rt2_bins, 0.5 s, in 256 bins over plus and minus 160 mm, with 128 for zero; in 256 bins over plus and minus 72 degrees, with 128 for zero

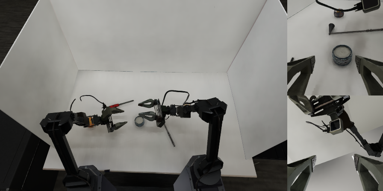R 323 -10 237, 7 99 15, -93 1 36, 68. L 347 94 112, 22 -89 -39, -98 -21 -6, 68. Camera -104 -4 1067, 52 -3 -85, -9 -100 -2

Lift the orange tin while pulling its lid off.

0 128 128 129 128 128 128 0 120 211 134 128 126 162 0
